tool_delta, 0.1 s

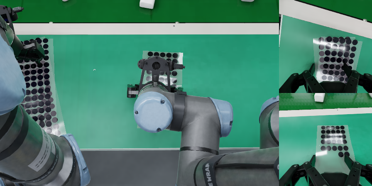R 60 854 322, 8 87 49, 100 -5 -8, 87. L -323 857 386, 4 100 0, 97 -4 25, 88. Camera 860, 2 94 34, 100 -2 0

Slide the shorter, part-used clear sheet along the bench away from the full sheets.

R500512501501500500500 L490505497500501501500
